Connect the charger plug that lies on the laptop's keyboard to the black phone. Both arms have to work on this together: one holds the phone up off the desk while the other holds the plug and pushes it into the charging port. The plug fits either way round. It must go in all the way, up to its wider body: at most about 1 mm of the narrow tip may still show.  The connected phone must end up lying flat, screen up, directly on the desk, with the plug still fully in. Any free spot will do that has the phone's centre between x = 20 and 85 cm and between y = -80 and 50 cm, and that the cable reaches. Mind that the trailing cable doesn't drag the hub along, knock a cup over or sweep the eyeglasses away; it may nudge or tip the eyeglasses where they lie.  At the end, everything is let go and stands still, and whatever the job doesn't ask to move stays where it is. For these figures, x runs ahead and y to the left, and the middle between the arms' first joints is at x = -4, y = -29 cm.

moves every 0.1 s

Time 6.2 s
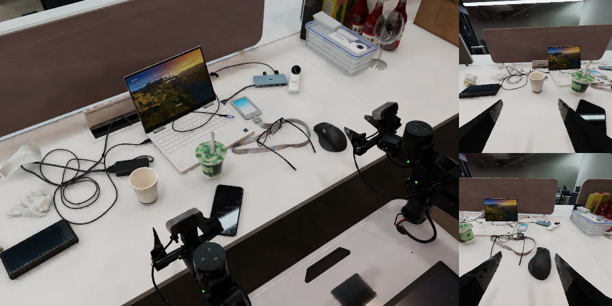C548 R591694455440510579580504560088 L467692375446507584584503554088

R497500502500499499460 L501500501500499498500
R494501503499498499460 L501501502501497497500
R487499507499497498460 L503500503502494493500
R482497510500495497479 L503498504504491490500
R477494513500494496492 L504497505505487487500
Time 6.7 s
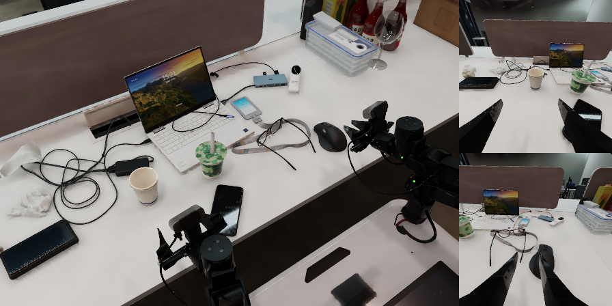C548 R586698458437520575577502563035 L469695378442514580581496559088

R473492515501492496500 L503496505507485485500
R471493517500492496500 L503495505508484483500
R470494516500491496500 L503495505508483483500
R471494516500492495500 L505497505507484483500
R471496516499492495500 L505500505507484482500
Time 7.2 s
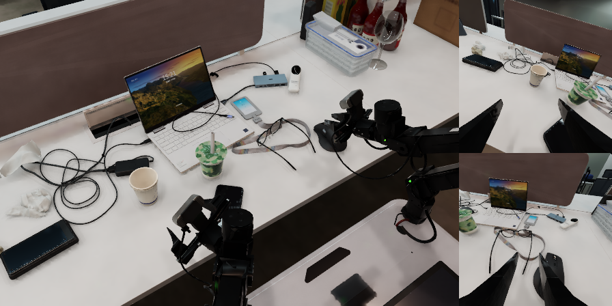C548 R573699466431530566569499573034 L472694381430525567562474574088

R471498516499492495500 L505502505506484482500
R471499515498491494500 L506503505506485482500
R471499515498491494500 L506503504505485483500
R471501515498491494500 L506504504505484483500
R472504514497492493500 L506503503505484483500
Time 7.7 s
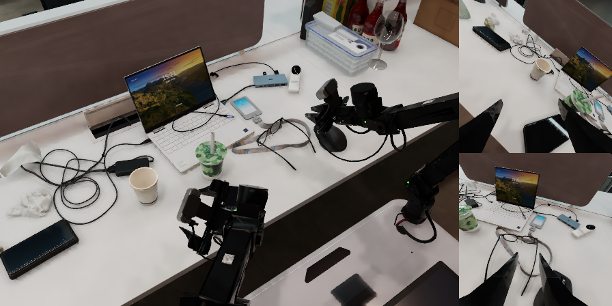C548 R560700474427540555559496581034 L475696385426542553533455583088

R472504514497492493500 L506503503505484483500
R473503514497492493500 L506504503504485483500
R473504514496491493500 L508505504504486483500
R473504513496491493500 L508505503503486483500
R473505513496491492500 L507504503503486483500
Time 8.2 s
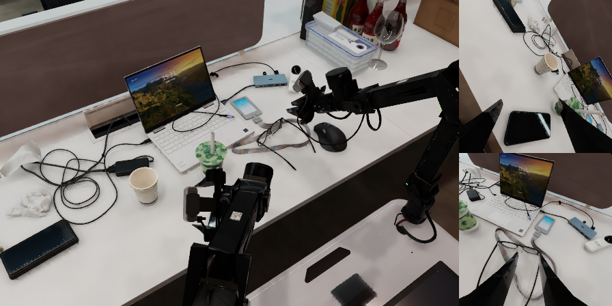C548 R548701481425550544549496587034 L478697388429557541504445583088

R473505513496491492500 L507504503503486483500
R473505512496492492500 L508504503503486483500
R474505512496492493500 L508504504503486483500
R474505512496491493500 L508504504503486484500
R474508511496491493500 L508504503502486484500
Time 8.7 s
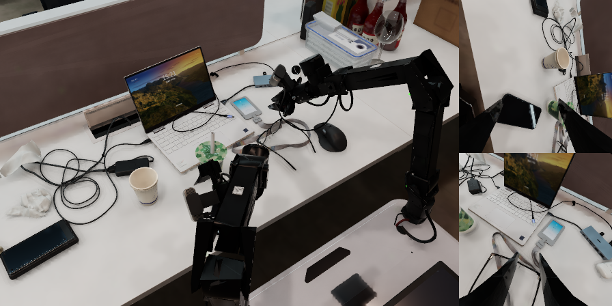C548 R533704490427562529535497594034 L482700391440574529467444576088

R475510511496492493500 L509504503502486483500
R477513511496493494500 L509504503502486483500
R477514510497494495500 L509505504502486483500
R477516510497494495500 L509507504502486483500
R477516510497494495500 L509509504503486483500
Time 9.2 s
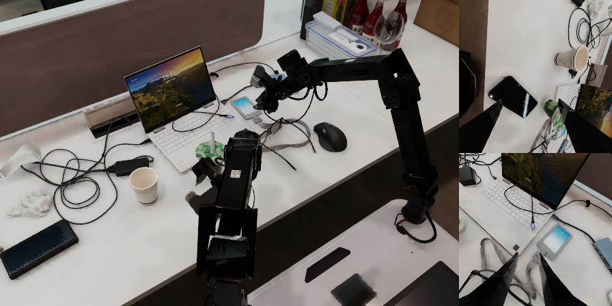C548 R522711497431570520526499596034 L486703395457587522437453562088

R477516510497494495500 L510512504503487483500
R478516509496494495500 L510514505503487483500
R481514508497494496500 L511515506503487482500
R484512507497495496500 L511515507503486482500
R488508504498496497500 L511515507503486482500
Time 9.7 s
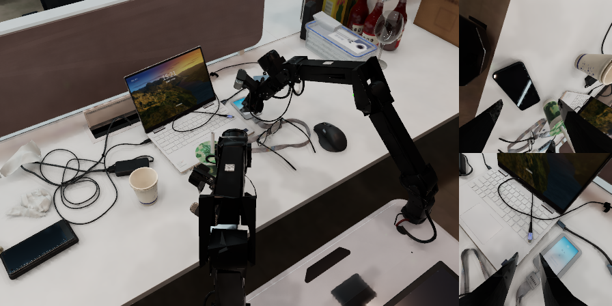C548 R512719502435575512519501598034 L491710398477595520415471544088

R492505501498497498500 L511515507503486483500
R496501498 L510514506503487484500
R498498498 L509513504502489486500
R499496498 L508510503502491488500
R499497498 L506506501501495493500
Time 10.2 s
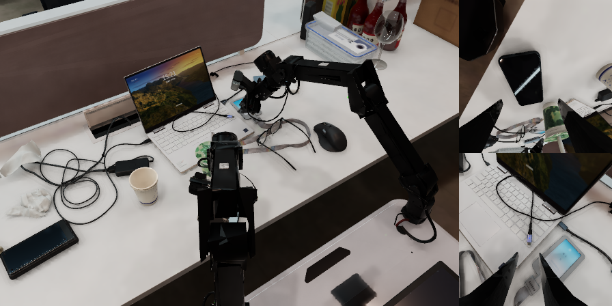C548 R511721503436576510518501598034 L494716401494597522405488527088

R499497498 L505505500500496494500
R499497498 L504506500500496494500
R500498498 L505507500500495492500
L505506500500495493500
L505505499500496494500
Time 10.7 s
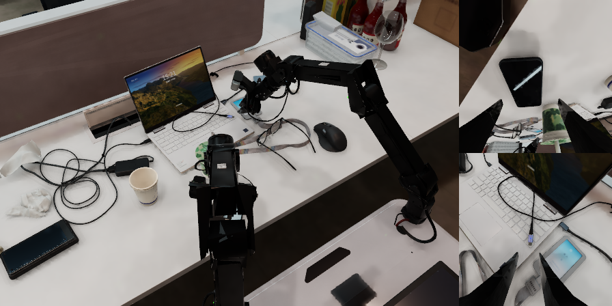C548 R511720503436576509517502599034 L496719402500597524402495520088

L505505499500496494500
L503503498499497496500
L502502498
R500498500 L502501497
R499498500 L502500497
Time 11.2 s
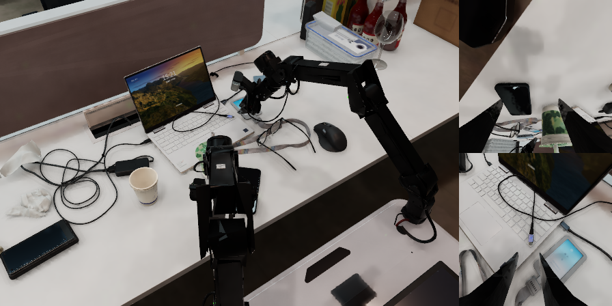C548 R511721502436576509517502599034 L496720402503597525401499517088

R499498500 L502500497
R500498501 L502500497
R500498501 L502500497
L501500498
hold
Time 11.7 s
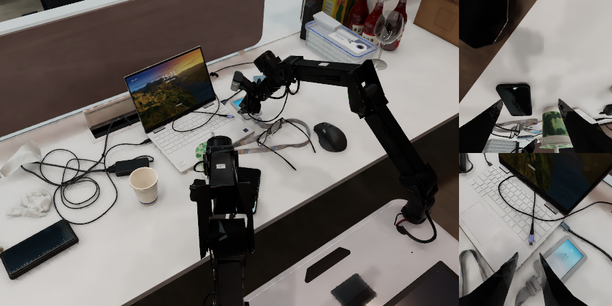C548 R511721502436576509517502599034 L497720402503597524401499517088

hold
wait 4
R498501500 L502500503
R495503501 L505500506
R489507502500501501500 L510502512
R485515501 L514504517
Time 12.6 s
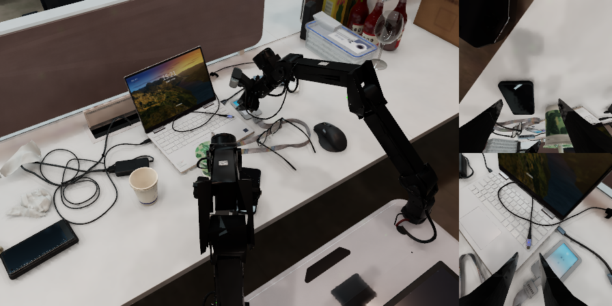C548 R509719504434574511517501599034 L500720405504597523402500518088

R483521502499502501500 L517504523
R480520503 L519504527
R483518504500503501500 L519507526
R488518504 L517508523
R493514503 L509506515
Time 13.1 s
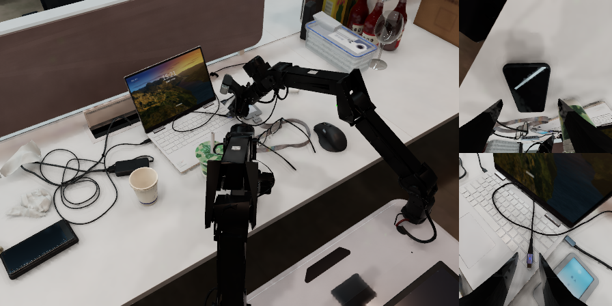C548 R501725504433573510518502598034 L509723415504597523402500518088

R498513503 L505509511
R499513502 L504512509
R499512502 L504511507
R500512501 L501509505
R501511501 L499510503
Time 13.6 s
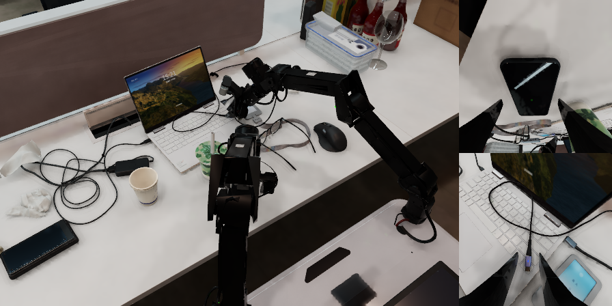C548 R500727505432573511518502598034 L511727418504597523402500518088

R501511501 L499511502
R501511500 L498510501
R501510501 L498508501
R500508501 L498509500
R500507501 L498509500
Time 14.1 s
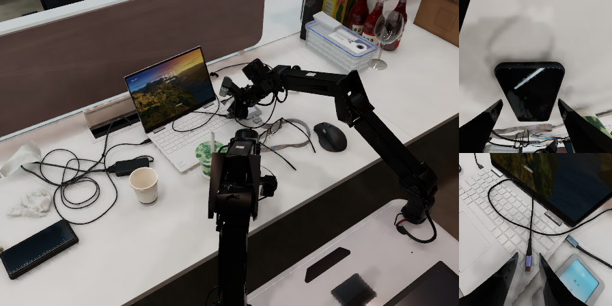C548 R501728504433573511518502598034 L511731418504597523402500517088

R500507501 L498508500
R500506501 L498507500
R500505500 L498505500
R500502500 L498503500
L498502500
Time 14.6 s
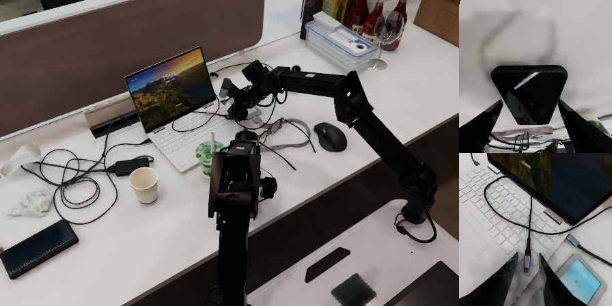C548 R501729505433574512519502598034 L511732418504597524402500517088

L498503500
L498502500
hold
hold
hold
hold
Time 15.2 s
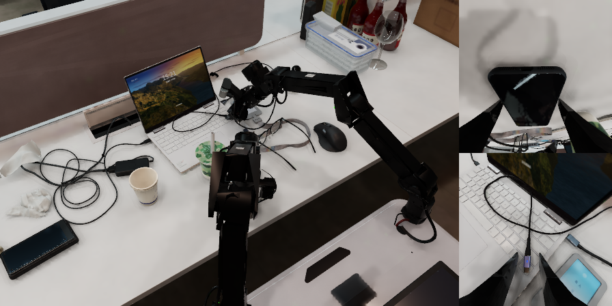C548 R501729505433574512519502598034 L511733418503597523401499517088

R500502500500500500466 L500501500500501500460
R500503500500500500466 L500502500500501500460
R500502500500500500480 L500502500500500500460
R500502499500500500491 L500501500500500500460
R500502499500500500491 L500501500501500500460
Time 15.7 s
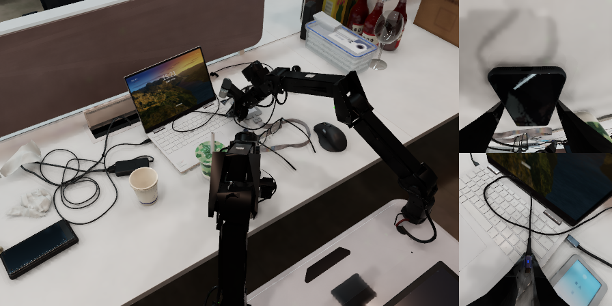C548 R500729505433573512519501598010 L511733418503597524401499517080

R501502499499500500491
R502502499
R502502498
R501502498
R501502498
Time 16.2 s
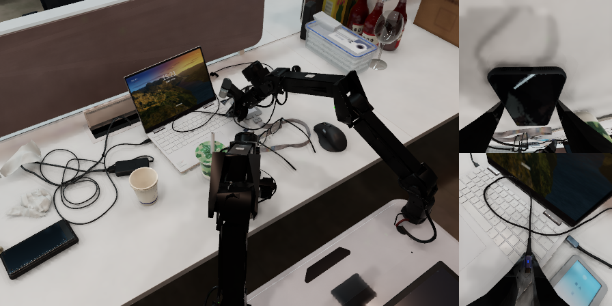C548 R500729505432573512519501598010 L511733418503597524401499517080

R501502498
R501502499
R501502499
R501502499
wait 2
R501496499 L501495500
R501490499 L501489499
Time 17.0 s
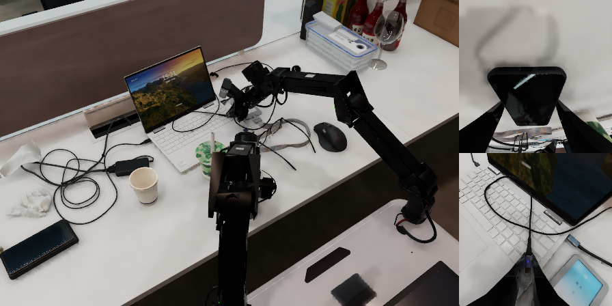C548 R500729505433573512519502598010 L511733418503597524401499517080

R506478496497501501491 L503473497501503501490
R510465495496501502491 L504457495503505501490
R515450493493501506491 L506442498508508502490
R518440492492502509491 L507437499511510503490
R518443489490502510491 L507447499511513504490
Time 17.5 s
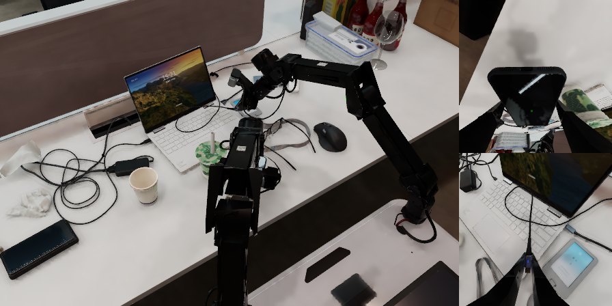C548 R509716500432573503522517596010 L512714416503595530404495526080

R516450488488502510491 L507456500512514505490
R510461486486502510491 L507468504514516506490
R505468486485503511491 L508474506515517506490
R500473485485503511491 L509479509516517506490
R497474487485502512491 L510479511517517505490
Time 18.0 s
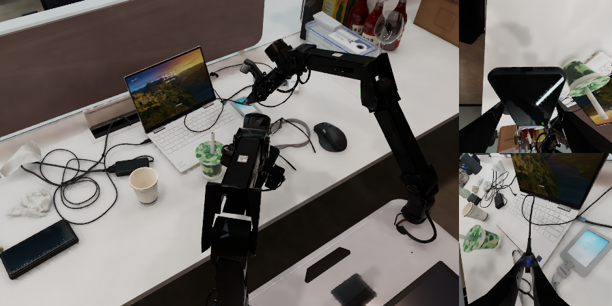C548 R514706492424565489525544586010 L515705417505589545414481547080

R496473488486502513491 L510478512518518505490
R497473488486503513491 L510477512519518505490
R497473488486503513491 L511476512519518505490
R496472488486503513491 L512475512519518505490
R497472488486503513491 L512475512519518505490
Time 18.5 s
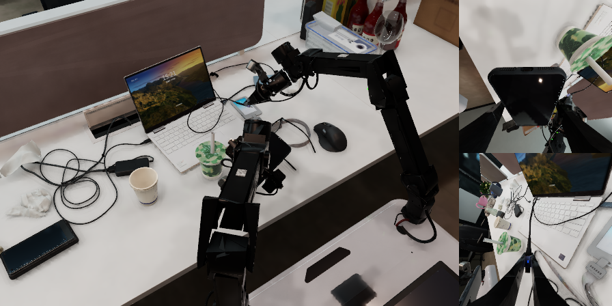C548 R514701485416550478523570568010 L517701420512578561431463562080

R497472488486502513491 L512474512519518505490
R497472489486502513491 L512474512519518505490
R497472488486502512491 L512473512519518505490
R498472488486503512491 L511473512520518505490
R498471487486503513491 L512472512520518504490
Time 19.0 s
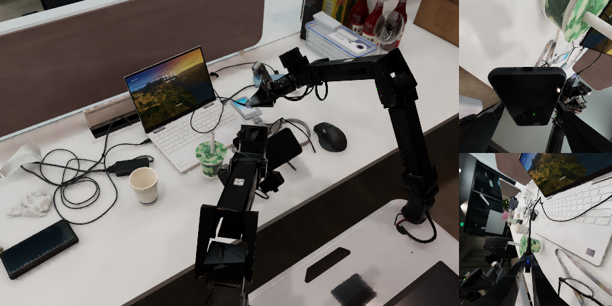C548 R515696478409532472518589543010 L521697423525566571452445568080

R497471487487502513491 L512471511520519504490
R498471487487502513491 L512470511520519504490
R498471487487502513491 L512471510520519505490
R499471486486503513491 L512471509521519505490
R499471486487503513491 L513471509521519505490
